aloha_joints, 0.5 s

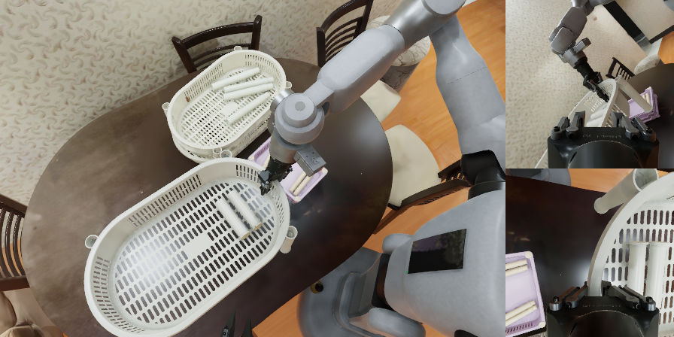R joints 52 52 -84 107 19 -2 -64, 445 -73 325, 14 22 -96, 51 82 26, 11. L joints -96 21 123 -101 -49 -30 77, 386 235 448, 18 -97 -18, -69 0 -72, 43. Camera 368 218 1107, 15 -40 -90, -93 -36 0
[-1.667, 0.373, 2.138, -1.769, -0.861, -0.530, 1.338, 0.42, 0.905, 0.909, -1.469, 1.875, 0.335, -0.043, -1.109, 0.11]

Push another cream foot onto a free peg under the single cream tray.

[-1.659, -0.102, 2.193, -1.963, -0.565, -0.578, 1.081, 0.42, 0.810, 0.664, -1.544, 1.991, 0.015, 0.334, -1.029, 0.00]
